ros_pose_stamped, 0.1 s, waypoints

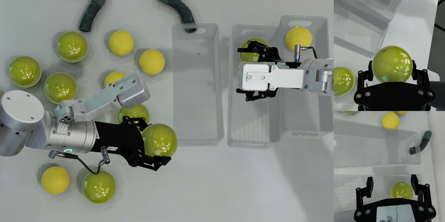R 598 -145 136, 36 59 -72, 90 -2 44, 69. L 458 24 142, 3 -76 -65, -88 -32 34, 62. Camera 304 -2 867, 28 1 -96, -1 -100 -1
right_pose: {position: {x: 0.5981, y: -0.1449, z: 0.1361}, orientation: {x: -0.610, y: -0.698, z: -0.370, w: 0.064}}
right_gripper: {position: 0.0685}
left_pose: {position: {x: 0.4584, y: 0.0244, z: 0.1418}, orientation: {x: 0.781, y: -0.463, z: 0.228, w: 0.351}}
left_gripper: {position: 0.0624}

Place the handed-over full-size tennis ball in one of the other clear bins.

right_pose: {position: {x: 0.5650, y: -0.1015, z: 0.1651}, orientation: {x: -0.537, y: -0.731, z: -0.402, w: 0.125}}
right_gripper: {position: 0.0698}
left_pose: {position: {x: 0.4981, y: 0.0356, z: 0.1686}, orientation: {x: 0.773, y: -0.417, z: 0.226, w: 0.421}}
left_gripper: {position: 0.0483}
